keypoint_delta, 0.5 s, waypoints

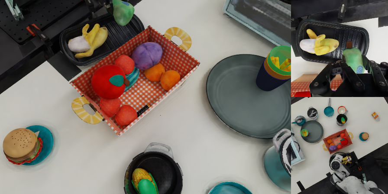R -75 451 525, 0 100 -1, 76 0 65, 45. Camera 563, 1 88 47, 100 -1 0

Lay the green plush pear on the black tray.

R499539500528500528468500477
